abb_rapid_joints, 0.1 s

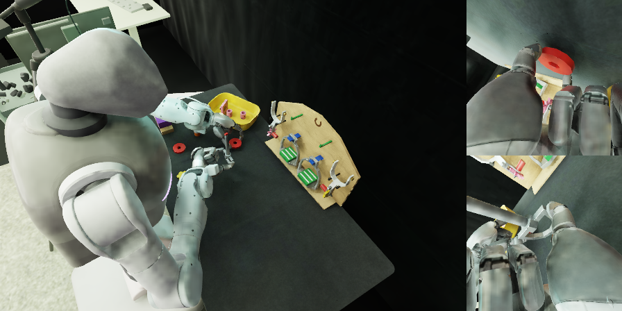R joints 20 -26 32 104 96 1 9, 407 38 99, 100 1 -7, 0 -100 -9, 64, tips -58 -60 202, -56 -139 201, -27 -79 96, -7 -82 91, 12 -87 82. L joints 40 -42 34 84 -103 0 -17, 502 143 23, 12 -46 -88, 97 26 -1, 54, tips -56 64 197, -56 130 198, -26 79 97, -7 82 92, 11 86 82. Camera 86 -554 926, 32 54 -78, 86 -51 0
T_ROB_R: MoveAbsJ [19.7,-26.2,32.5,103.7,96.2,1.1,9.4], vmax, fine, tool0;
T_ROB_R: g_MoveTo 64.4;
T_ROB_R: Set_thumb [-57.5,-59.9,201.7];
T_ROB_R: Set_index [-56.4,-138.7,201.2];
T_ROB_R: Set_middle [-27.1,-78.7,95.9];
T_ROB_R: Set_ring [-6.7,-81.8,91.4];
T_ROB_R: Set_little [12.4,-87.0,82.2];
T_ROB_L: MoveAbsJ [39.7,-42.4,34.4,83.7,-103.1,0.3,-16.7], vmax, fine, tool0;
T_ROB_L: g_MoveTo 53.6;
T_ROB_L: Set_thumb [-56.0,63.9,197.0];
T_ROB_L: Set_index [-56.0,129.9,197.5];
T_ROB_L: Set_middle [-26.5,78.7,96.6];
T_ROB_L: Set_ring [-7.0,81.6,91.8];
T_ROB_L: Set_little [11.4,86.0,82.2];

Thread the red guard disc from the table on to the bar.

T_ROB_R: g_MoveTo 21.4;
T_ROB_R: Set_thumb [-57.7,-59.4,201.7];
T_ROB_R: Set_index [-56.1,-138.1,201.2];
T_ROB_L: MoveAbsJ [43.2,-47.6,35.2,90.3,-101.3,7.6,-12.2], vmax, fine, tool0;
T_ROB_L: g_MoveTo 10.4;
T_ROB_L: Set_middle [-26.4,78.6,96.7];
T_ROB_L: Set_little [11.3,86.1,82.1];
